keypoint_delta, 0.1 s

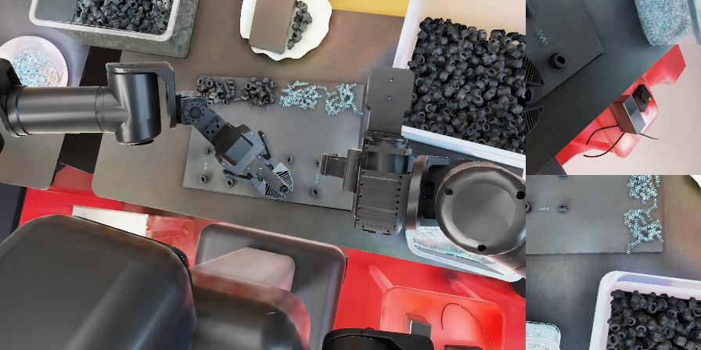R 61 670 80, 2 98 20, 99 1 -13, 94. L -93 806 56, 59 60 -55, -69 0 -73, 15. Camera 850, -16 98 10, 99 16 0

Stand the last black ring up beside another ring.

R500500500500500500500500500 L502506500508496505497496495
